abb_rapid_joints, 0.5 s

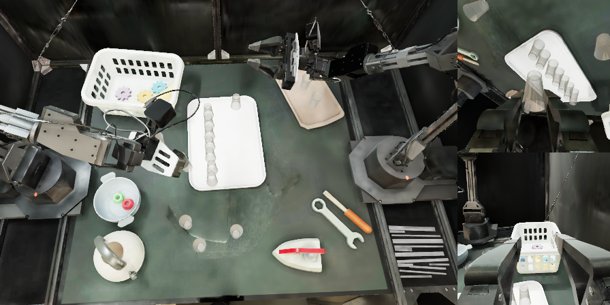R joints -49 1 49 136 69 -155, 232 -89 256, 14 98 17, 99 -15 1, 45. L joints -15 -13 34 34 44 -89, -14 94 179, 23 -55 -80, 60 73 -33, 32. Camera -295 -3 842, 41 -2 -91, -5 -100 0
T_ROB_R: MoveAbsJ [-48.5,1.2,48.7,136.5,69.2,-155.2], vmax, fine, tool0;
T_ROB_R: g_MoveTo 45.2;
T_ROB_L: MoveAbsJ [-14.5,-13.2,33.9,33.8,44.5,-88.7], vmax, fine, tool0;
T_ROB_L: g_MoveTo 32.1;

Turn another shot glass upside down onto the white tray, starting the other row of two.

T_ROB_R: g_MoveTo 46.4;
T_ROB_L: MoveAbsJ [-1.2,-24.9,39.5,23.8,37.0,-75.4], vmax, fine, tool0;
T_ROB_L: g_MoveTo 26.5;
